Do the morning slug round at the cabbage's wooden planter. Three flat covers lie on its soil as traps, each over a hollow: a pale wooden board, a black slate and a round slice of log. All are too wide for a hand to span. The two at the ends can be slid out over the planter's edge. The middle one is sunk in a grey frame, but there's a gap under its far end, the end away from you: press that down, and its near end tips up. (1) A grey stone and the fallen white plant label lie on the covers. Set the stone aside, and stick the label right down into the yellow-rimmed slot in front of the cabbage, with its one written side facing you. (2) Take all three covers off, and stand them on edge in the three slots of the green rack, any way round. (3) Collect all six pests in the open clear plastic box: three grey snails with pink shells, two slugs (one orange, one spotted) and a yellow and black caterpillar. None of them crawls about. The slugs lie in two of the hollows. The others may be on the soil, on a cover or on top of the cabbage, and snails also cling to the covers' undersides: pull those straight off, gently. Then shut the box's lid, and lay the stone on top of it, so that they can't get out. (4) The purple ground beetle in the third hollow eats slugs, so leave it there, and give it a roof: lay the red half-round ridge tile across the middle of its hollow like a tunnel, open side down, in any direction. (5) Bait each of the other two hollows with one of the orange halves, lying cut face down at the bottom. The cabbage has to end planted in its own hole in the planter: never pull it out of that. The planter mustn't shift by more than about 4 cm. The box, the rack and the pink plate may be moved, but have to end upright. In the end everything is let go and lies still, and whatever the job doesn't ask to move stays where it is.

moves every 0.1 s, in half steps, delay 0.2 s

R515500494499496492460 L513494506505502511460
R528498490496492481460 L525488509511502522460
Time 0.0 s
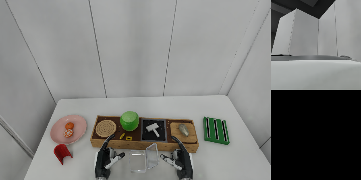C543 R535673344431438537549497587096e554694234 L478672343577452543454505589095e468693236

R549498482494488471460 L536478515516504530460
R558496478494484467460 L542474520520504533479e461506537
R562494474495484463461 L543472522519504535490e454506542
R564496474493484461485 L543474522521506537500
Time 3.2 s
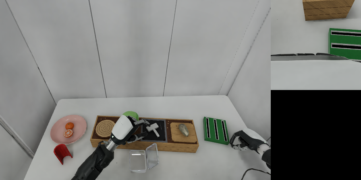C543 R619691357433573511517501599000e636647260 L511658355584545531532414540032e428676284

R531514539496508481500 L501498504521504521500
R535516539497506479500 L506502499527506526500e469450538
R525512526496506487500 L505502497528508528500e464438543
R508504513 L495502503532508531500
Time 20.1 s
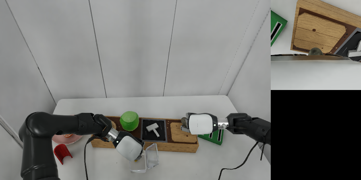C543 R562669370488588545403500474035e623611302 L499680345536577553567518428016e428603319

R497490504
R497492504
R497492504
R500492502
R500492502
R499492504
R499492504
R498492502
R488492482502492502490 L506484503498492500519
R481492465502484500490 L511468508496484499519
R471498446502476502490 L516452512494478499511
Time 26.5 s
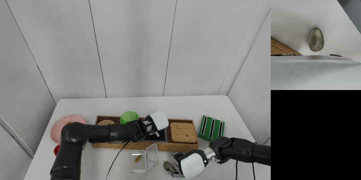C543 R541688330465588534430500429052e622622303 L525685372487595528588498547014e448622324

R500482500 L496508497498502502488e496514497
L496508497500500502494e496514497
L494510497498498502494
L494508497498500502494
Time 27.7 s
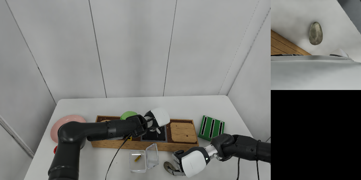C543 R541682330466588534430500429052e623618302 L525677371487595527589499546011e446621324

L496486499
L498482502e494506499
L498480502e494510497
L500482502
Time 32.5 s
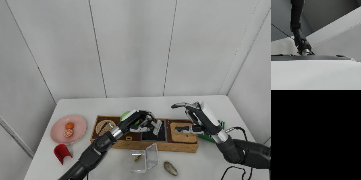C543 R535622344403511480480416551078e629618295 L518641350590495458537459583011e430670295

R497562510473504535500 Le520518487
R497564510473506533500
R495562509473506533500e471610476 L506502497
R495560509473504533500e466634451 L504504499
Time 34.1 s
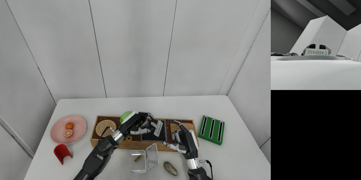C543 R533650348417445498528455585078e605680271 L518640349590487459534461586011e437677290

R501516504493504507500
R503512505495502503500
R503506505
R501502504e491506495
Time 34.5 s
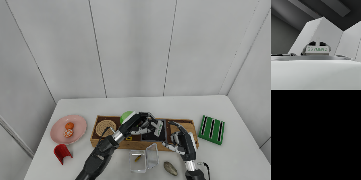C543 R533653348419441501531460586078e600683267 L518640349590486459533461586011e438677289

Re491506495
R502502502
R502504502
R500504502
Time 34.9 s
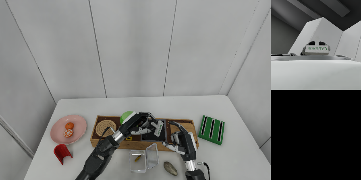C543 R533653349420440501531460586079e599684267 L519640348590486458533461586011e438677289

R500504502
R500502502
R499502504
R499504504
R500502502
hold
R490492501
R480482501498504500500
R468468500e464518497
R462462497e456520498
R468464498
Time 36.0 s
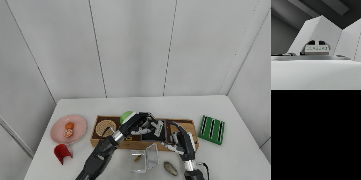C543 R531652349419441503531461587079e598685266 L519640348590486458534461586011e438677289

R474474500
R486486502500502500460
R494492503500502500460
R500498502500502500460
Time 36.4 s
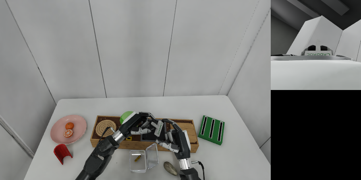C543 R525647348419441503532462587072e592687267 L519640348590486458534461586011e438677289

R500498502500500502460
R500498502500500500460
R500498502500500500460
Re492504497
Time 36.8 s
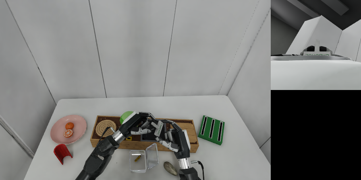C543 R525646348419441504532462587061e592687267 L519640348590486458534461586010e438677289

Re492504497
hold
hold
hold
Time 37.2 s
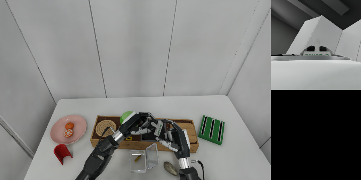C543 R525646349419441503532461587061e591688267 L518640348590486458534461586010e438677289

L500500500500500500528
L500500500500500500528
L500500500500500500518
L500500500500500500506
hold
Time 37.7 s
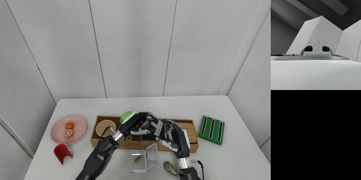C543 R525646349420441503532462587061e591688267 L518640348590486458534461586026e438677289

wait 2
L478504511
L457508520
L436508528498494500500
L423504532498488498500
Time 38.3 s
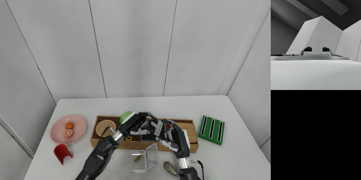C543 R525646349420441503532462587061e591688267 L517641349590486458534461586027e437677289

Re487506490 L422502526499486496500e481506479
R496500499503500492490e493504495 L422504524497482495500e484516468
R494500501508500487490 L422502522493476493500
R494498503508500483490 L423502518493474493500
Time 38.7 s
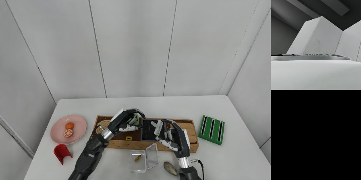C543 R524645349419441503531460586061e590688267 L504641355592483465526461588027e433677287

R491498505511498479490 L423500516493474493500
R489496507513498476490 L421500517493472493500
R489496507513498476490 L423500516493474493500
R489498507514498474490 L423500516493474493500e494514467
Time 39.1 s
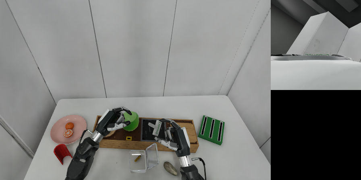C543 R523645349413450499527452584061e592687268 L490641359596478482509464593028e429679281

R487500506514498474490 L423498518493474493500e496514469
R489500507514498474490e515486522 L425498516495474491500
R487498508516496470490 L429498515495476491500
R486496510517498466490 L429500517493474493500
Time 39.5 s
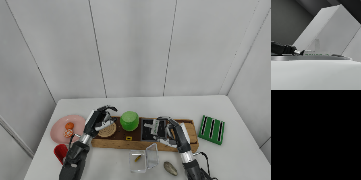C543 R520644349406466494516440578061e596684273 L475640363596473501490468594028e427681275

R488494513519498462490 L452498510497484495500
R485494510521498463490 L480498501
R483492506521496463490
R481494507521496463490
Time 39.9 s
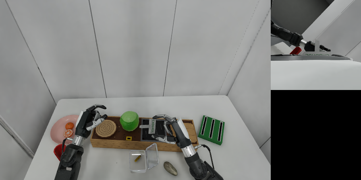C543 R517644351401489490500430571061e600679279 L464640366594470515476472593028e426682272

R479496507521496463490
R477498509521496465490 L500496498
R477502509521496465490
R476506511521496463490
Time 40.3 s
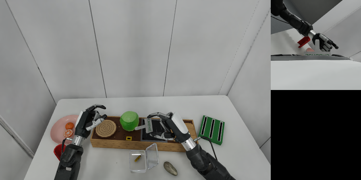C543 R513644352402516488480423560061e604672287 L464640366594470515476472593028e426682272

R476508513521498463490
R474508513521498463490
R474508511519496462490
R474508511519496462490
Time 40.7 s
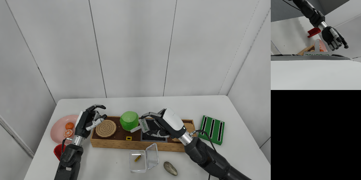C543 R508646353409541490459422548061e605665295 L464640366594469515476472593028e426682272

R476506513521498465490e491464539
R476506513521498465490e487466539
R474506511521496465490
R471506508521496465490
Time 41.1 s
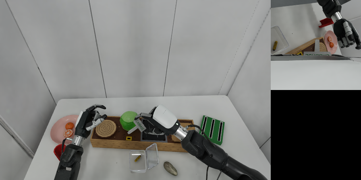C543 R504649355423564495439430537061e604658302 L464640366594469515476472593028e426682272

R473508506521496465490
R475510507521496465490
R475512505521496465490
R477514505521496465490
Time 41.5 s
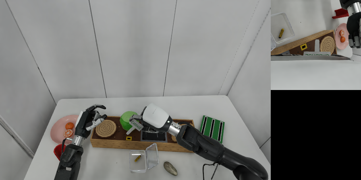C543 R500651357441581504423442527061e601651309 L464640366594469515476472593028e426682272

R477514503521494465490
R477516503521494463490
R477516503521496463490
R477516503521496465490
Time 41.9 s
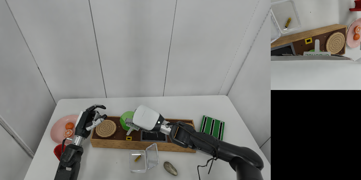C543 R497655359462591515410460518061e597644315 L464640366594469515476472593028e426682272

R477516503521494465490
R477516503519494462490
R479520503519496462490
R479520505521496465490e451480522
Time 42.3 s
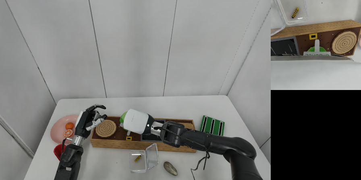C543 R493659360485595528402481511061e590638321 L464640366594469515476472593028e426682272

R486524502513496478490e466498510
R492524501503498490490
R499524504
R503522505
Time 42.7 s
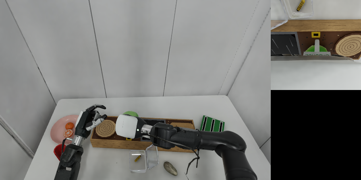C543 R490662360501593538400499507061e583634324 L464640366594469515476472593028e426682272

R500520502
R500520500
R500520500502500498490
R500516502
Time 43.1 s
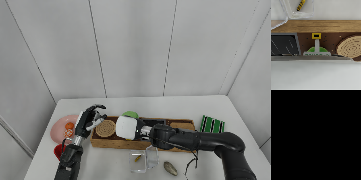C543 R490665361503592538400500508061e583635324 L464640366594469515476472593028e426682272

R500510500
hold
hold
hold
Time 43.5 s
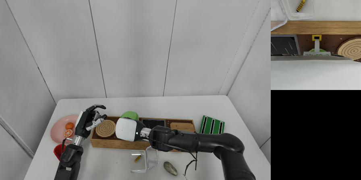C543 R490667360504592539400501508061e582637324 L464640366594469515476472593028e426682272

R503514505
R505524507
R505532505
R504532503
R502532500
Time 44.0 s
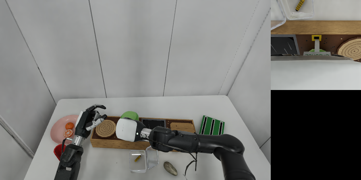C543 R490669361503592540400500508061e583638323 L464640366594469515476472593028e426682272

R502532500
R504530501
R502522502
R502516502
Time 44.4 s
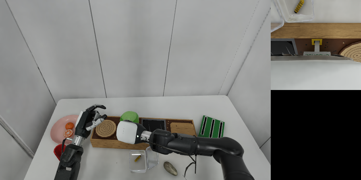C543 R490674361503592540400500507061e583641322 L464640366594469515476472593028e426682272

R502516502
R502520502
R502520502
R502518502
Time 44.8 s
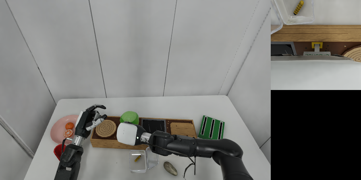C543 R490677361503592539400500507061e583643322 L464640366594469515476472593028e426682272

R502512502
R502506502
R502506502
R502506502
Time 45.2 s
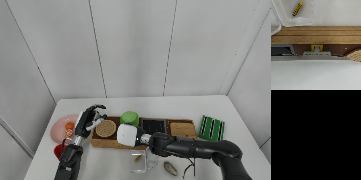C543 R490679361503592539400500507061e582644321 L464640366594469515476472593028e426682272

R502506502
R502506502
R502504502
R502504502
R502504502
R502506502
R502506502
R502504502
R502504500
R502504500498502500521
R502504502498502500521
R502504502500500500516
R500502498500500500505
hold
